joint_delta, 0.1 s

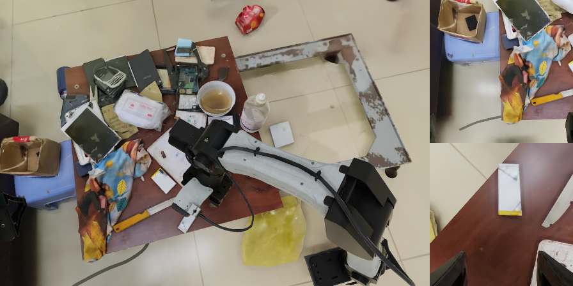R joints 43 121 96 -67 -24 -89, 242 10 81, -30 27 -91, 73 68 -5, 54. L joints 12 77 97 -84 6 11, 272 349 315, 45 -2 -89, -1 -100 1, 98. Camera 146 12 768, 31 -9 -95, -25 -97 1

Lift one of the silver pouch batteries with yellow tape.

R505506510502489495499
